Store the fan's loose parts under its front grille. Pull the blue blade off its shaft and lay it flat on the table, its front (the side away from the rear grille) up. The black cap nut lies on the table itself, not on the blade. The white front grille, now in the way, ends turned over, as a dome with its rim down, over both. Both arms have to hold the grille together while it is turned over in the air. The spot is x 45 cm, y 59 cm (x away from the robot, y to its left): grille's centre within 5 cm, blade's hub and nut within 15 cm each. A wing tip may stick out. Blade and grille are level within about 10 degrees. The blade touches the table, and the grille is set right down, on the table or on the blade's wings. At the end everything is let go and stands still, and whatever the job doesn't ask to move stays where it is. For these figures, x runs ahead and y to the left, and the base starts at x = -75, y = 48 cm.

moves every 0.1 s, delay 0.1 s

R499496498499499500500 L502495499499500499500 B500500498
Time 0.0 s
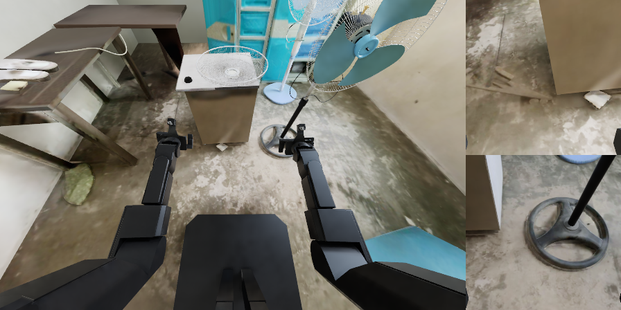C560 R574633348508554583599488498099e580607231 L436627352488550586599517504099e432606234

R500491497499498500500 L507491498498501497500
R498481493499496500500 L512478497498501494500
R497473489498494500500 L516465497498501492500
R498462485497492500494 L523450497498501488490
R497454483496490500494 L530441497497502485490
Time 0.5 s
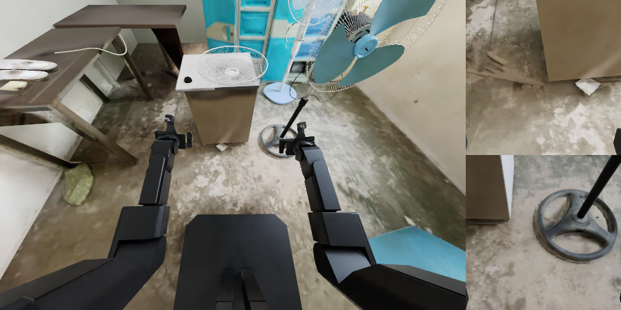C560 R571627343500563578599491508097e583607229 L439621348493562578600506504094e434606236

R497448482498489499493 L532431499499502485489
R498447481498490499500 L531430498498501485495
R498449480497490499495 L530431497498501485491
R496448481497489499500 L532432497498501484494
R497447482497490499494 L531441497497500483491
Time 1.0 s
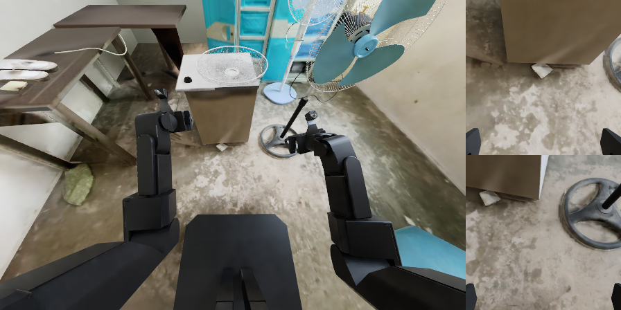C560 R566606330481574565595497531086e595602230 L454591345513572568597478505076e437604249

R498443486499490499500 L532449498497500482494e466477541
R496445486499490499495e535479520 L532469499495498480490e444472535
R498449485498490499500e541473521 L520487499493500490494
R497457486499490497500 L525506502490496479491
R495464489500493499500 L537520504489496475494e522505503
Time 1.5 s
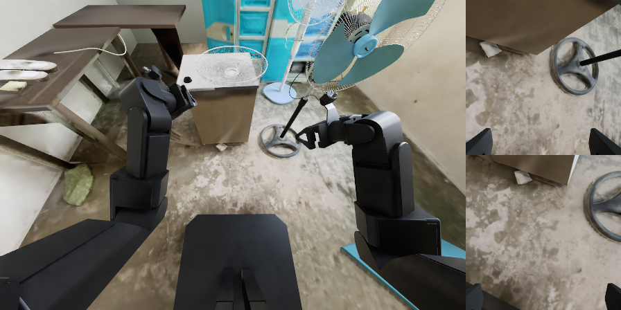C560 R564586323471578555589501545080e608593237 L465581345532571563583447516063e433598261

R495476490500494499500e540464513 L539530505487494472491e529510496
R501482494501495496500e532469509 L529533505487494476494
R499490497501497498500 L529531502488495477493
R498493500 L525530500489495481500e523508490
R498496500e516481504 L516520500492497487500e505503494
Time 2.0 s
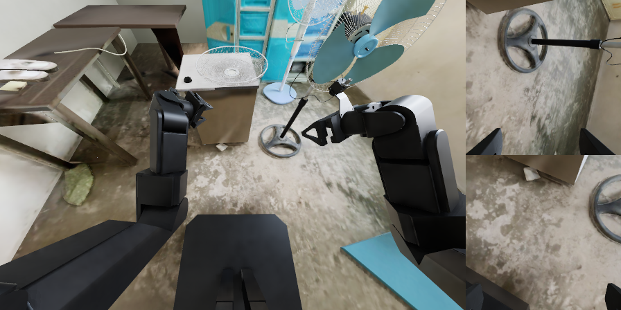C560 R564580320469580552587501550080e621582241 L482592348557560556549420536050e445602261

R498496500e521476504 L506514500495498495500
R504496498500498496500 L504508499498500497500
R500494500 L503506497e498501497
R497495501 L505505496e498501497
R499497501 L502505496
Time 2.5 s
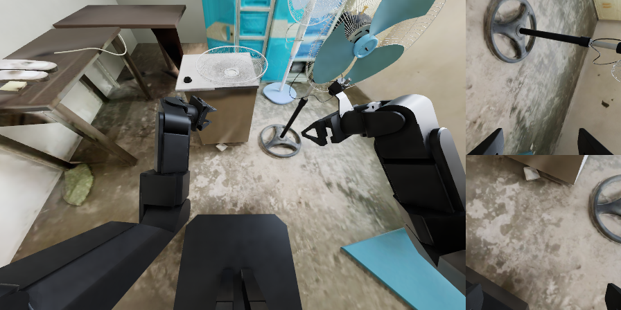C560 R563580320469580552586501550080e625578242 L482594349558559556544419539050e446602260

L502504496
L502504496
L501503497
hold
hold
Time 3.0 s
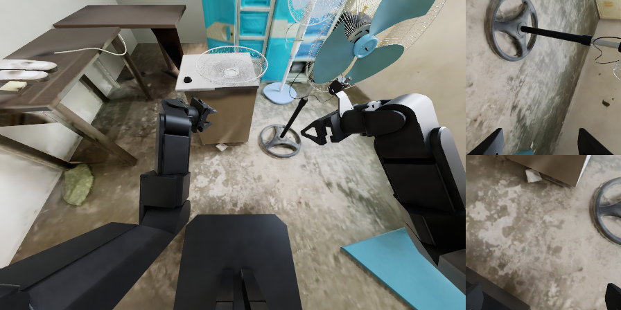C560 R563579320469579552586501550080e625578243 L483595349559560555544420540050e446603259

hold
B504502501
B509503501
B514505501
B517506501
B519507501
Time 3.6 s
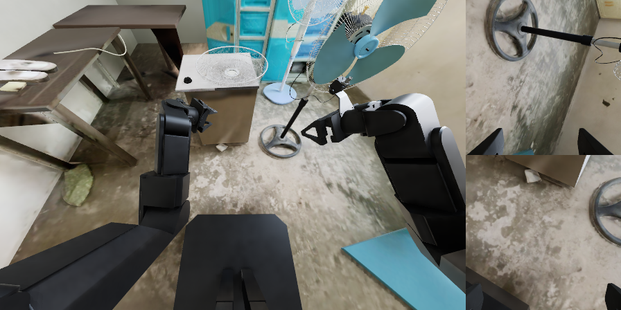C560 R563579322469579552586501550080e625577244 L482596350559560555544420540050e445603261

B519507501
B519507500
B519507500
B519507501
B519507501
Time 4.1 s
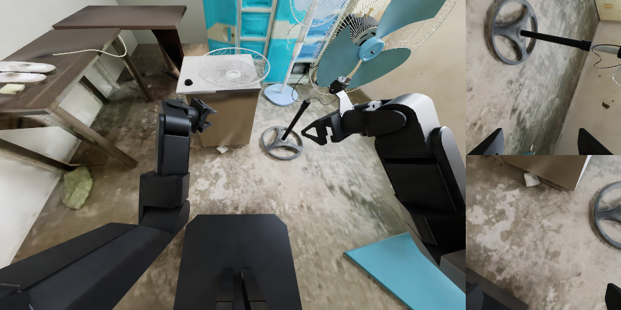C560 R561576319468579552586501551080e623574242 L480592347558560555544420540050e444599258

B519507501
B519507501
B519507501
B519508501
B519508501
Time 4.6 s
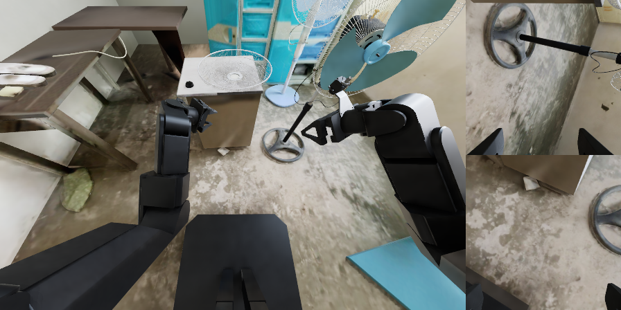C560 R560579326469579552587501550080e621578248 L479596355559560554545420540050e442603266

B519508500
B519507501
B519507501
B519507501
B519507501
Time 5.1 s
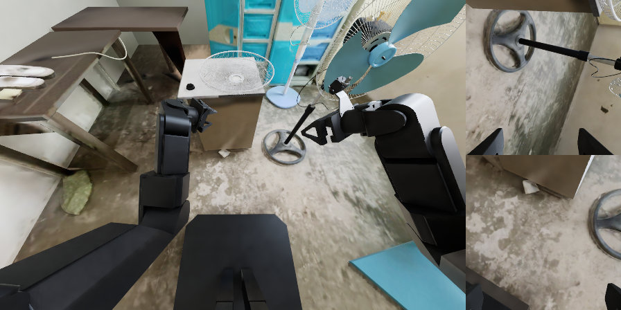C560 R559577323469579552586501550080e621575246 L478594352559560555544420540050e442600262

B519507501
B519507500
B519507500
B519507501
B519507501
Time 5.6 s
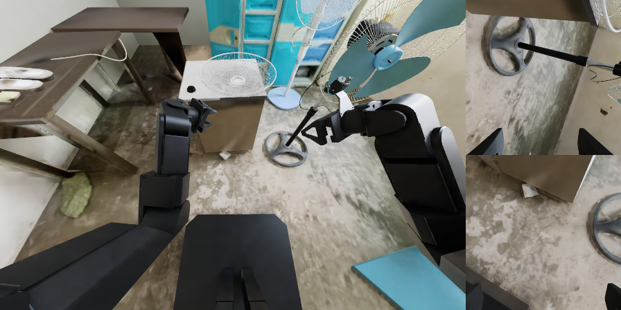C560 R560578321469579553587501549080e621576242 L480595350560560554545420539050e442601261

B519507501
B519507501
B519507501
B519508501
B519508501
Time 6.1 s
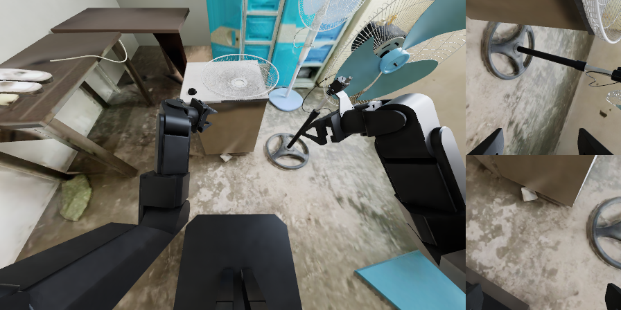C560 R561579320469579552586501550080e623578243 L481596349559560555544420540050e444603259

B519508501
B519507500
B519507500
B519507501
B519507501
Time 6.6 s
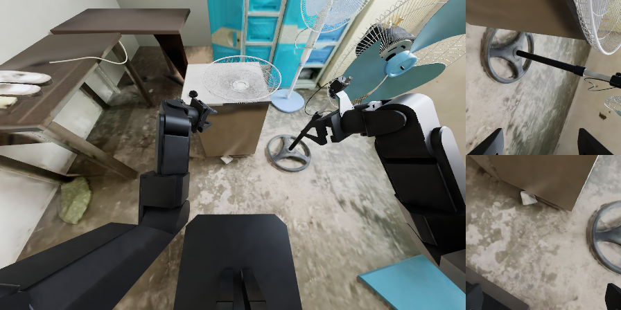C560 R560579321468579552586501551080e622577244 L479596349558560555544420540050e443602259

B519507501
B519507501
B518507501
B518507500
B518507500
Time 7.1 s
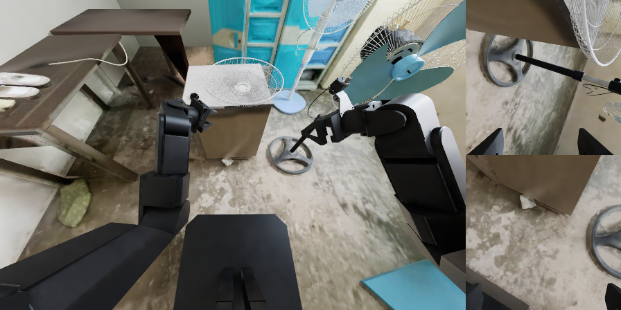C560 R560578324469579552586501550080e622576246 L480595352559560555544420540050e443601263

B519507501
B519507501
B519507501
B519507501
B519508501
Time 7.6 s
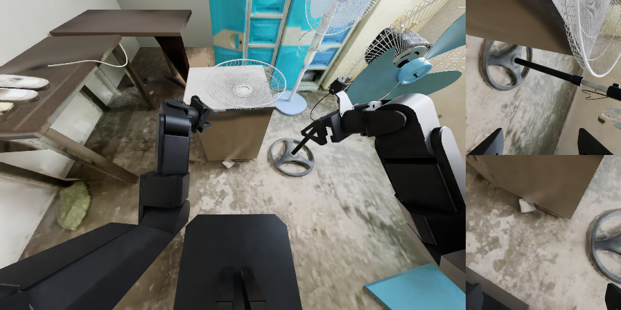C560 R561578322469579552586501550080e623576245 L481594351559560555544420540050e444601261

B519508501
B519508500
B519507500
B519507501
B519507501
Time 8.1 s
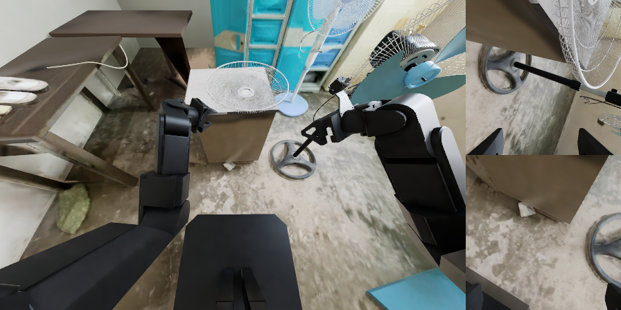C560 R562577322469579553587501549080e623575243 L482594351559560554545420539050e444600262

B519507501
B519507501
B519507501
B519507501
B519507501
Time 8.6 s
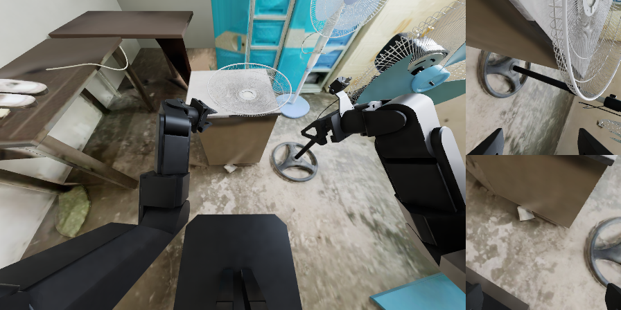C560 R558579322469579552586501550080e620577244 L477595350559560555544420540050e440602261

B519507500
B519507500
B519507501
B519507501
B519508501
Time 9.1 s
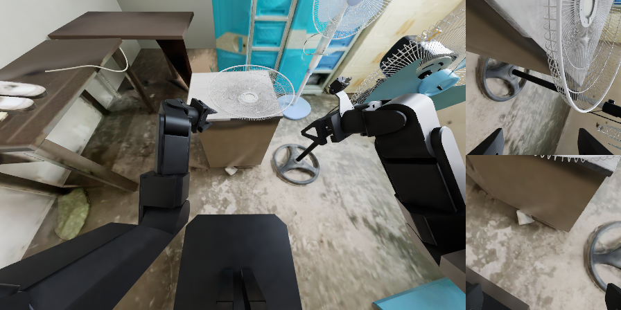C560 R561577321469579552587501550080e623575243 L481594350559560554545420540050e443600261

B519508501
B519508501
B519507501
B519507501
B519507500
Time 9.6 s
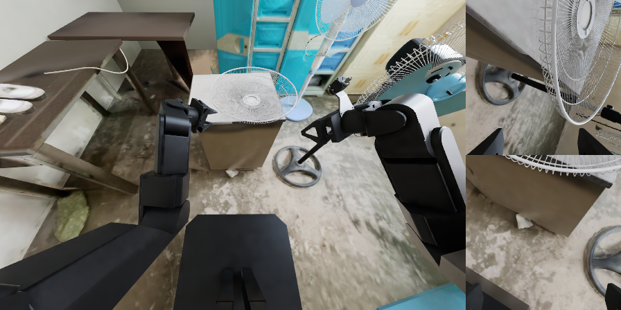C560 R562581316468579552586501551080e625579239 L481598344558560555544420540050e445604254

B519507500
B519507501
B519507501
B519507501
B519507501
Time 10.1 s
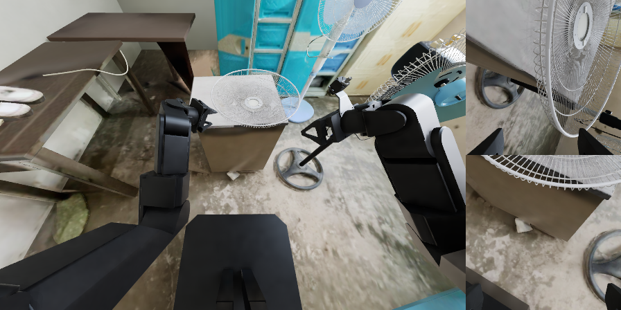C560 R562582322469579552586501550080e624580245 L482599351559560555544420540050e445605261

B519507501
B519507501
B519507501
B519507501
B514506500
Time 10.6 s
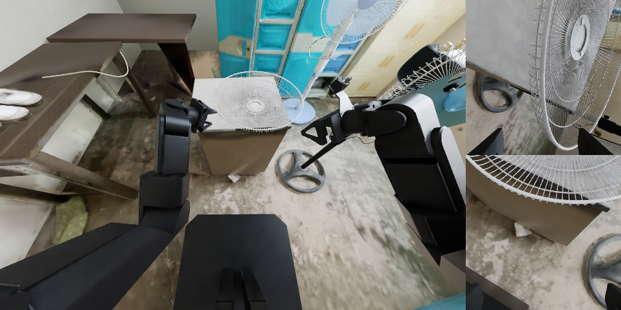C560 R563580322468579552586501551080e625578244 L482597351559560555544420540050e446604261

B510504500
B505503500
hold
hold
hold
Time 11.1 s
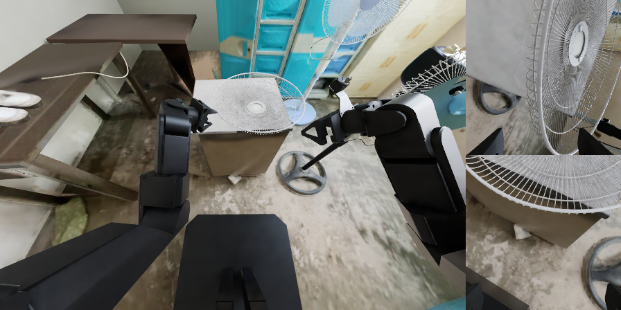C560 R560581319469579552587501550080e621580240 L479598348559560555545420539050e443605258

L504504504
L507508507
L515519513
L524525518e512497509
L531528519496501498500e515496512
L527525521497502501500
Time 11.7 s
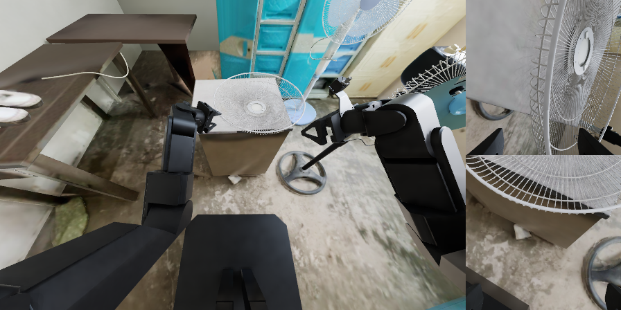C560 R560581319469579552587501550079e621580240 L485607354558561554545420540050e445605260

L527521521
L528521518
L523517512
L518512509
L513505507e498495508
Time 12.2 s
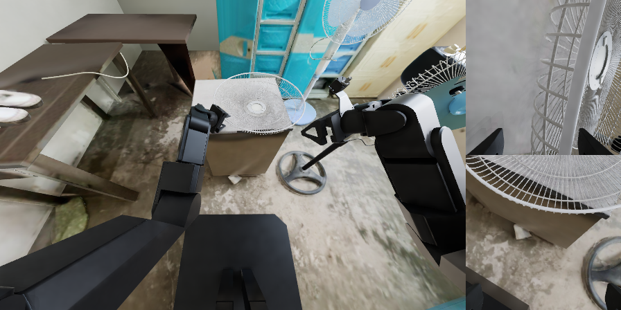C560 R560581319469579552587501550079e621580240 L494617362559561553545421541050e450603264

L510501505e494496507
L503500503501501502460
L494500503500499502460
L494501502500499501465
L496499503501499500484
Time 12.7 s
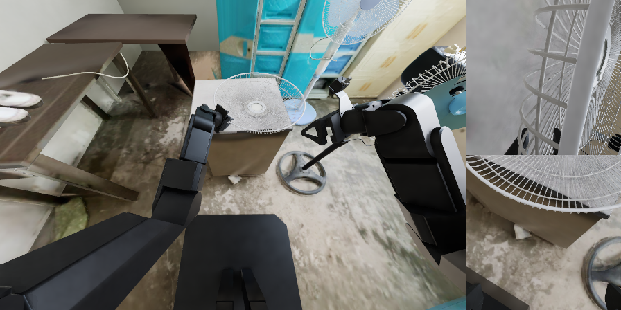C560 R560581319469579552587501550079e621580240 L497618362560561552546421541014e450602266

L496498503501499500486
L496498502500499500486
L496498502500499500486
L497498502
L498498502
L499498502
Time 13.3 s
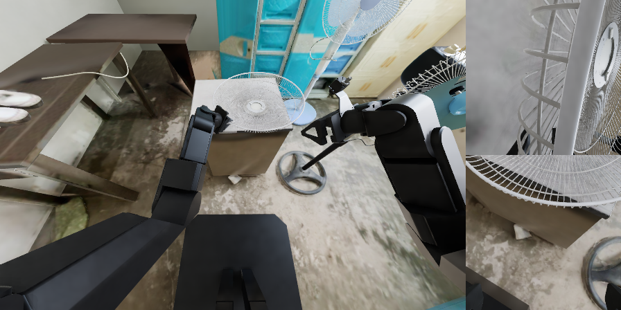C560 R560581319469579552587501550079e621580240 L497618362559562552545421541014e450602266

L500497501
L500498501
L500498501
L500498501
L500498501
L500498501
L500498501
L500498501
L501498501
L501498501
L500495500
L500491500
Re513482502 L498482501
Re517476503 L496473501
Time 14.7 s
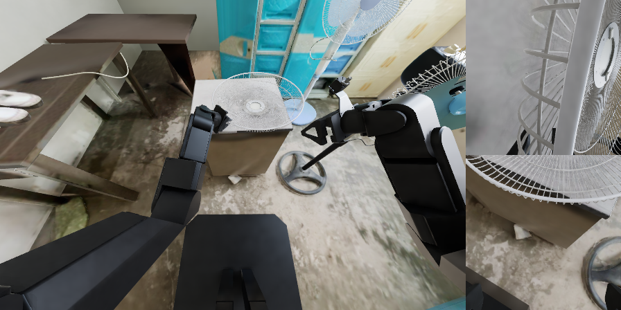C560 R560582319469579553587502549079e623578241 L495617362558563551545423545014e448601267

R503500497500499497500 L492463501504500500490e484493511
R497498499 L490453502505500500490e482491513
R496499499e512481504 L480452501506499501490
Re516474505 L474456499506496500490
R504501498500500496500 L459467495505493499490
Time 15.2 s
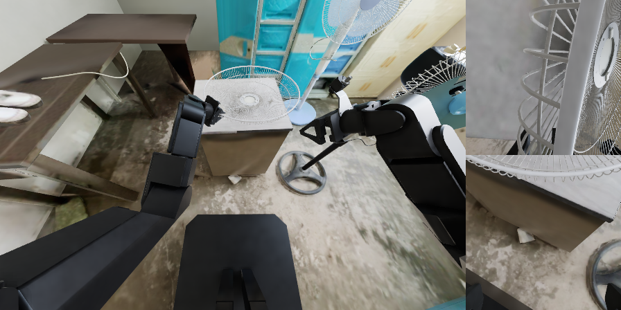C560 R559582318469579552586501550079e626572242 L486604361556564553544423546014e441599269

L447475493504490500490
R497500501e509483504 L440482489503488500490
R498500501e510480505 L440488486502488500490
R497502501499498499500 L441489485502488499490
R490503506 L441487487503488500490
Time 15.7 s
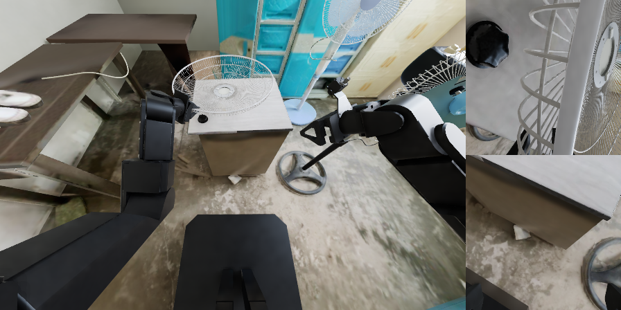C560 R559581319469579553586499551079e628568247 L453596357542562566532422554014e428599263

R476506513500498502500 L440485487503488500490
R466509519501497502500e483509532 L440486486502489500490
R457513524501496503500e477510540 L439488486501488501490
R455514527502496502500 L439489486501488501490
R449516528501496503500 L440489486502488500490e484498487
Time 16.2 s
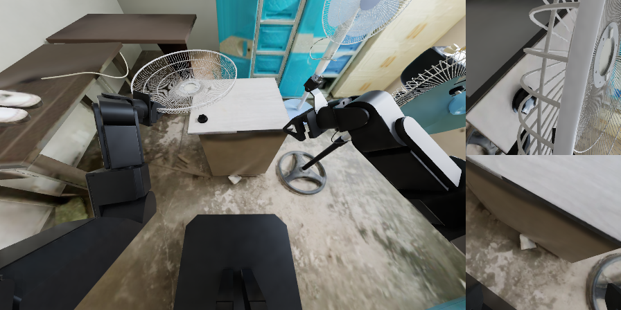C560 R542584326464577553582500557079e620572258 L425591353527562574521422558014e418598257

R448517528501495503500 L440488486502488500490e485497488
R450516530501495502500 L439490486501488500490
R452517530501496501500e464503536 L437491486500488501490
R450517530501496501500 L436494486499487501490
R451518529501496500500 L440494487499488500490
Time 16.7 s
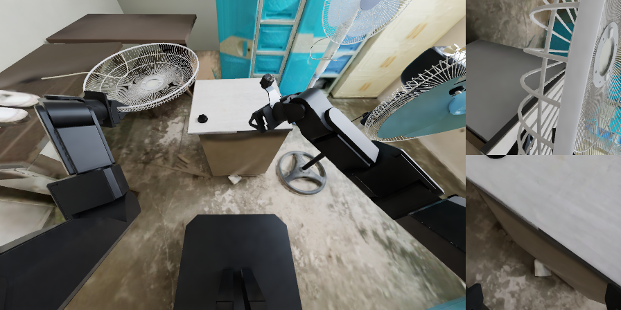C560 R515589339454573551575501566079e600579275 L395586347511561579508420560014e409595253

R451519530501496501500 L450495490500490500490
R452519530501496501500 L458493492500492500490
R454519531501497500500 L474493495501495499490
R453518531501497500500 L482492498501497500490e496496503
R454518531501497500500 L493492500
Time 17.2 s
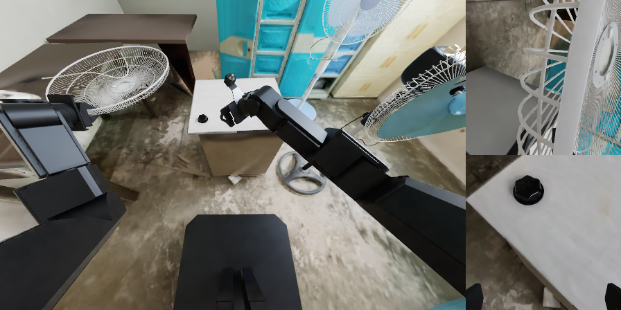C560 R486595352445568547566502575079e578579288 L376585343501562579499421562014e404592251

R457519531501497500500 L497494501
R466518527501498499500e464491516 L500495501
R474517524501499498500e469491512 L500495501
R484514518 L500495501
R494508517 L500495501
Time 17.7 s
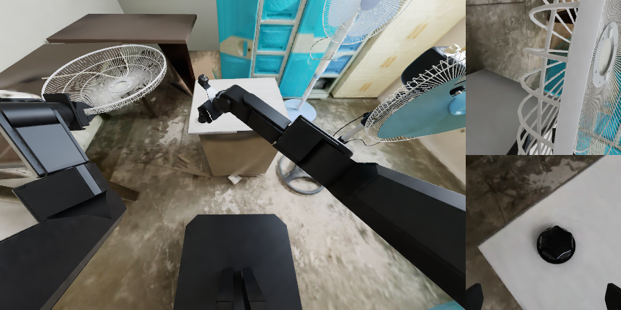C560 R469600360441567544561501579079e563576295 L376585343500562579499421562014e404592252

R501505511 L500495501
R503503508 L500496501
R503502506 L500497500
R503502506 L499498500
R502501505 L500498500
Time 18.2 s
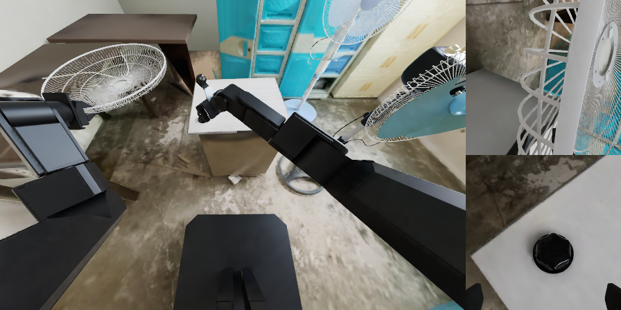C560 R469601362442568545562501579079e561575296 L376584343500561579499421561014e404592252

R503501505 L500498499
R503501504
R503501503
R503502502
R502501501
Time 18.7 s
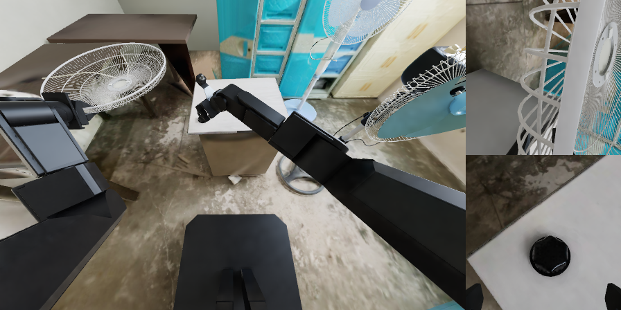C560 R468601363442567546562500578079e560574297 L376584343500561579499421561014e404592252

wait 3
R498505503
R496511506
R493525512
R486533515
R485535515
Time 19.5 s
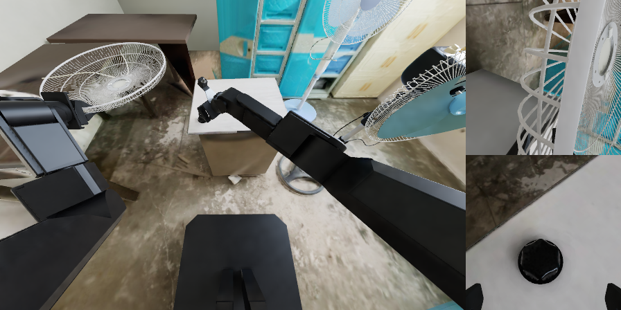C560 R465610368441566547562500578079e555573298 L376584343500561579500421561014e403592252

R488533515
R491527513
R492523509
R493516505
R495512503
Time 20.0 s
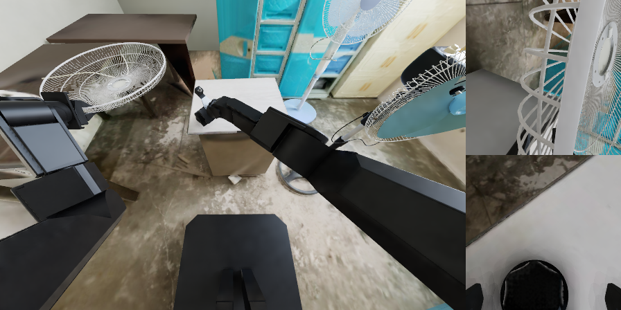C560 R461620373442567547563500578079e545569300 L376584343500561579500421561014e403592252

R496507502
R497504501
R497501499500499501460
R497500498500499501460
R497500498500499500460e499496502
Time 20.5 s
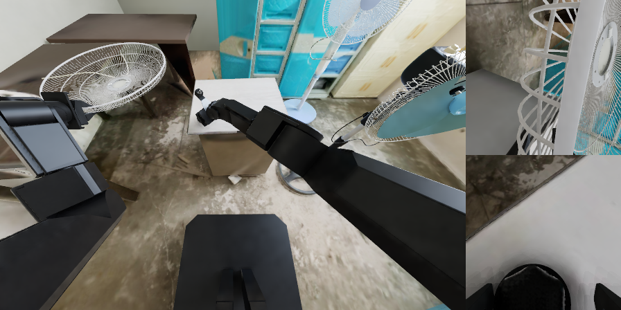C560 R460622374442567547563500578047e542568301 L376584343500561579500421561014e403592252

R498500499500499500460e499496502
R500500499500500500460
R500500500500501500460
hold
hold
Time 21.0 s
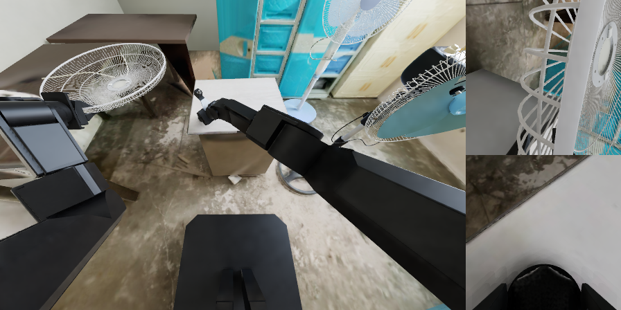C560 R460622374443567547563499578047e543567301 L376584343500561579500421561014e403592252

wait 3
R502495500
R503491500
R507480500
R517475503
R531477507501504502490
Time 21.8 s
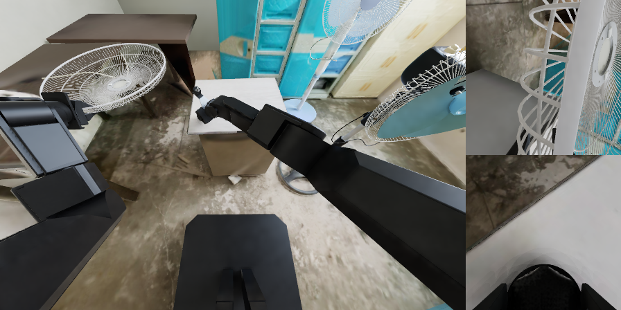C560 R462616374443568546562499578047e547568301 L376584343500561579499421561014e403592252

R537481507501507502490
R544492504500509502490
R547499504500510502490
R550501504500511502490
R552500505500511501490
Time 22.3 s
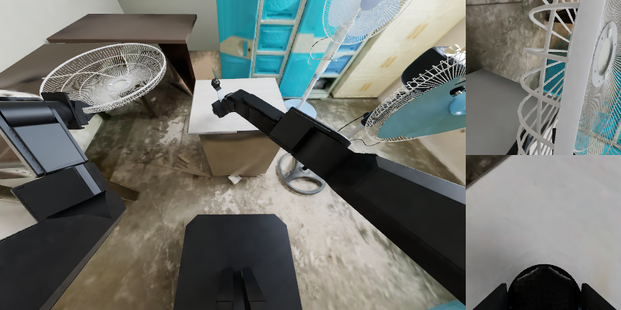C560 R487613378453567557576499565047e564572297 L376584343500561579500421561014e403592252

R547501505500510501490
R542504505500509501490
R529512502500506501490
R520518500500503501490
R512520499
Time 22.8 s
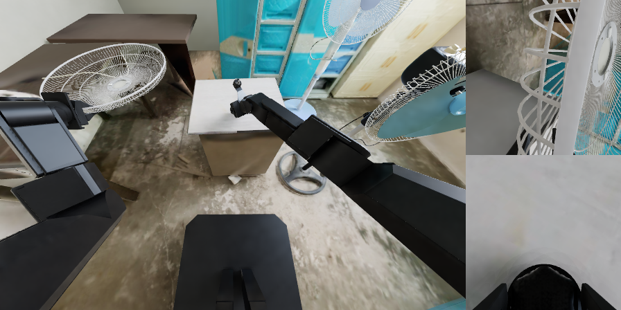C560 R501617380458566562582500557047e573576293 L376584343500561579500421561014e403592252

R512520500
R510516501
R508512500
R505507500
R504505499
